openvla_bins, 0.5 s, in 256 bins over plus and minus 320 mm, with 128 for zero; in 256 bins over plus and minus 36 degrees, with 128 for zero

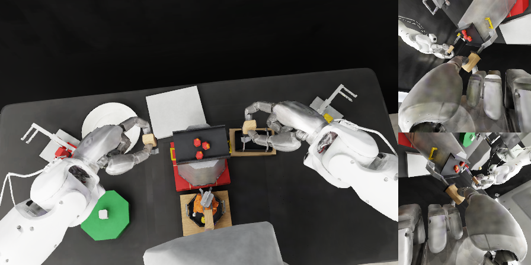R 113 -12 830, -80 21 57, 2 95 -32, 14, tips -38 -84 194, -37 -106 194, -19 -77 100, 0 -79 94, 19 -84 81. L -111 17 821, 77 2 64, -25 -91 33, 15, tips -40 86 193, -39 109 194, -17 76 101, 2 78 95, 21 81 85. Camera 1073, 0 -32 -95

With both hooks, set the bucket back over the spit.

128 128 128 128 127 128 0 128 128 128 128 128 128 128 128 128 128 128 128 128 128 128 110 117 133 132 124 105 0 128 128 128 128 128 128 128 128 128 128 128 128 128 128 128
